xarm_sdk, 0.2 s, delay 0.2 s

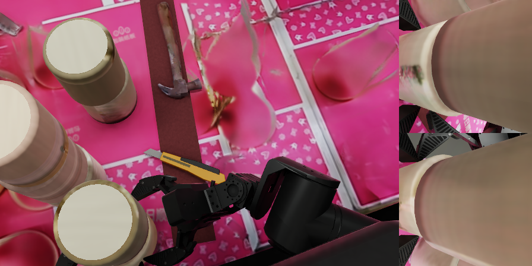R 243 133 97, 4 82 -58, 100 -6 0, 107. L 227 175 81, 61 -55 -57, -67 -75 0, 107. Camera 149 36 870, 29 -11 -95, -36 -93 0
right.set_servo_cartesian([243.3, 133.4, 96.6, -179.6, -54.8, 86.5])
right.set_gripper_position(840)
left.set_servo_cartesian([227.2, 175.2, 80.9, -180.0, -55.1, -41.9])
left.set_gripper_position(844)

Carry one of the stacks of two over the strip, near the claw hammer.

right.set_servo_cartesian([269.7, 99.9, 159.7, -179.3, -56.2, 86.3])
right.set_gripper_position(730)
left.set_servo_cartesian([262.2, 128.1, 144.5, -180.4, -56.3, -42.5])
left.set_gripper_position(731)
